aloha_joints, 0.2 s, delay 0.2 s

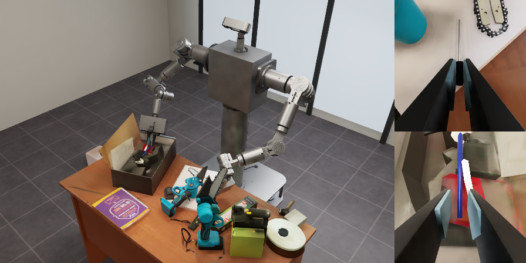R joints 131 -59 17 109 21 -68 -129, 431 -266 106, 53 25 -81, 42 -91 0, 20. L joints -134 -85 144 -48 -67 71 82, 464 210 29, -14 -45 -88, -95 30 0, 9. Camera 1501 1045 1330, -62 -55 -56, -67 75 0
[-2.332, -1.478, 2.519, -0.846, -1.162, 1.246, 1.423, 0.10, 2.286, -1.030, 0.296, 1.910, 0.365, -1.190, -2.257, 0.25]

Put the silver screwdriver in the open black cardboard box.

[-2.335, -1.469, 2.517, -0.864, -1.165, 1.258, 1.414, 0.00, 2.297, -1.030, 0.301, 1.925, 0.381, -1.212, -2.256, 0.26]
